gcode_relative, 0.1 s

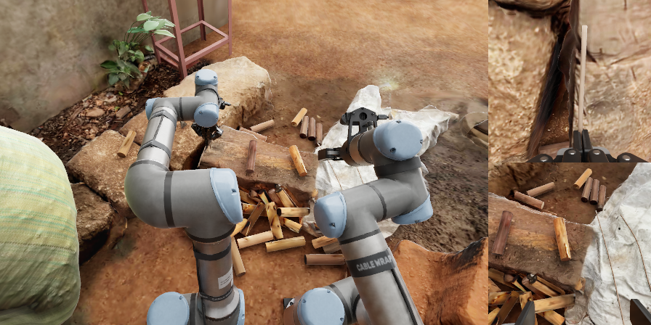R 373 -277 442, 50 -1 -87, 0 -100 1, 88. L 637 135 191, -5 6 -100, -34 -94 -4, 4. Camera -103 31 1100, 57 -4 -82, -3 -100 3

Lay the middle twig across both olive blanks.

T2 G91 G1 X2.1 Y8.7 Z1.2 A-0.5 B0.1 C-3.0 S0.2
